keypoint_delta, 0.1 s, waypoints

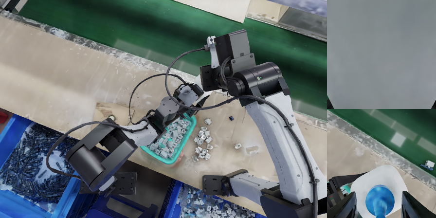R 143 550 281, -11 86 50, 98 0 21, 45. L 135 678 279, 76 17 63, 64 0 -77, 61. Camera 814, 0 96 30, 100 0 0

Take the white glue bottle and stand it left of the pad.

R501481489499501498508499499 L500497499475496531525496471
